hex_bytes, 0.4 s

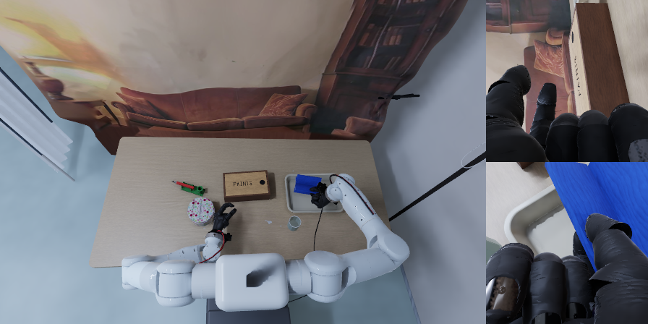R 350 1290 570, -27 48 83, 12 -84 52, 6, tips 15 -139 183, 9 -156 184, -6 -135 119, 4 -134 105, 26 -135 103. L -47 1257 465, 71 -42 56, -32 52 79, 24, tips 17 135 190, 19 170 187, -2 143 106, 14 142 90, 39 133 86. Camera 1410, 0 87 50, 100 0 0

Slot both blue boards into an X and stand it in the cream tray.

7E77E880F8067FC80CFFF800800800800800800800800800800800800800800800800800800800800800B77800800800800800800800800800800800800800800800
